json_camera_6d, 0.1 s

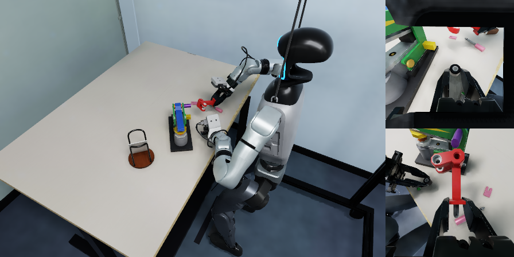R 93 -115 1156, -65 70 30, -40 -65 65, 24. L 64 -5 1116, -27 -37 89, 96 -20 20, 22. Camera 843, 1 -69 -73
{"right": {"position": [0.093, -0.115, 1.156], "rotation": [-0.647, -0.302, -0.700, -0.400, -0.648, 0.648], "gripper": 0.024}, "left": {"position": [0.064, -0.005, 1.116], "rotation": [-0.104, -0.907, -0.408, 0.958, -0.201, 0.204], "gripper": 0.022}}

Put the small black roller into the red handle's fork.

{"right": {"position": [0.102, -0.089, 1.170], "rotation": [-0.752, -0.228, -0.618, -0.345, -0.663, 0.664], "gripper": 0.000}, "left": {"position": [0.065, -0.006, 1.126], "rotation": [-0.100, -0.905, -0.413, 0.960, -0.197, 0.199], "gripper": 0.000}}
